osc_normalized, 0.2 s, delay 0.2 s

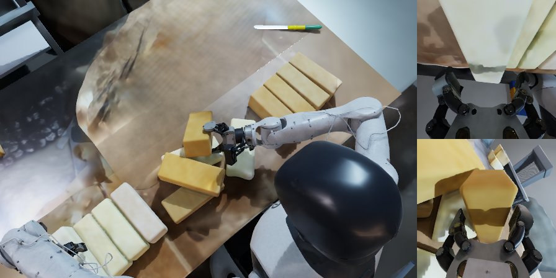R 467 -15 149, 56 81 -16, 61 -28 74, 103. L 402 589 203, -20 8 -98, 5 -99 -9, 120. Camera 158 218 1257, 26 -21 -94, -62 -78 0

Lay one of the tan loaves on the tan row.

[-0.006, -0.004, 0.010, -0.001, -0.006, -0.001, 0.33, 0.004, -0.005, 0.011, -0.002, -0.006, -0.001, -1.00]
